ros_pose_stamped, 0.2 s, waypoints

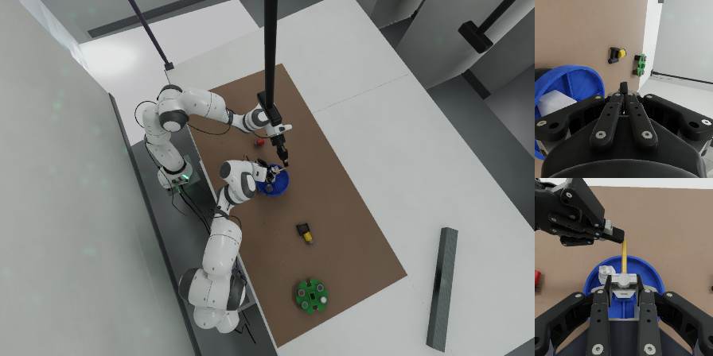R 476 43 250, 63 0 -77, 1 -100 1, 31. L 565 55 219, -7 -90 -43, 3 -43 90, 0. Camera 273 -331 1453, 13 28 -95, 91 -42 0
right_pose: {position: {x: 0.4763, y: 0.0426, z: 0.2499}, orientation: {x: 0.942, y: 0.008, z: 0.336, w: 0.005}}
right_gripper: {position: 0.0312}
left_pose: {position: {x: 0.5648, y: 0.0550, z: 0.2189}, orientation: {x: 0.845, y: -0.006, z: -0.039, w: 0.533}}
left_gripper: {position: 0.0001}

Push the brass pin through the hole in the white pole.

right_pose: {position: {x: 0.4750, y: 0.0441, z: 0.2479}, orientation: {x: 0.942, y: 0.009, z: 0.336, w: 0.004}}
right_gripper: {position: 0.0000}
left_pose: {position: {x: 0.5833, y: 0.0561, z: 0.2153}, orientation: {x: 0.852, y: -0.003, z: -0.046, w: 0.521}}
left_gripper: {position: 0.0000}
